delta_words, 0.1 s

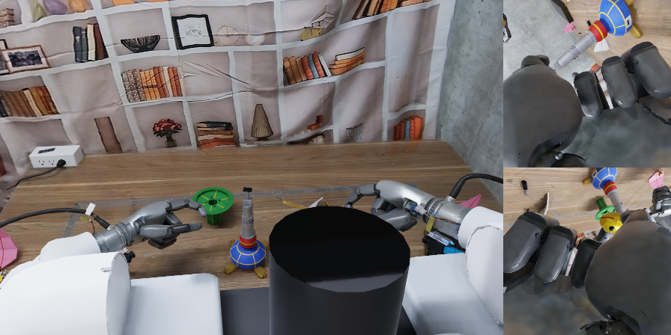R 189 558 589, -76 65 3, -8 -5 -100, 22, tips -31 -156 226, -28 -186 226, -7 -148 128, 12 -151 122, 32 -151 116. L -116 635 661, 97 18 -13, 8 28 96, 43, tips -45 142 233, -45 194 233, -12 147 136, 10 150 133, 29 151 125. Camera 813, 0 59 81, 100 0 0

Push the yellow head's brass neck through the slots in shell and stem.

R right 11 down 30 away 8 tipaway 3 cw 1 tipright 3 close 22t500500500i500500500 L right 7 down 13 away 3 tipleft 6 open 3t500500500i500499500
